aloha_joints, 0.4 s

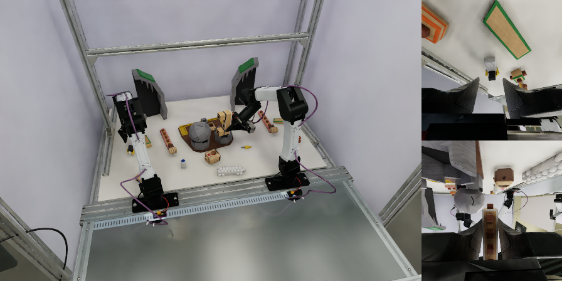R joints 17 102 73 -58 -48 94, 272 -68 149, -18 72 -66, -97 -25 -1, 31. L joints 13 119 97 -69 1 43, 356 415 63, -1 -1 -100, -49 -87 2, 57. Camera -687 178 999, 72 -13 -69, -18 -98 0
[0.228, 2.080, 1.701, -1.198, 0.022, 0.758, 0.67, 0.295, 1.785, 1.275, -1.007, -0.830, 1.636, 0.37]

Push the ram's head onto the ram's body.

[0.213, 2.096, 1.740, -1.206, 0.002, 0.742, 0.68, 0.295, 1.785, 1.275, -1.007, -0.830, 1.636, 0.00]
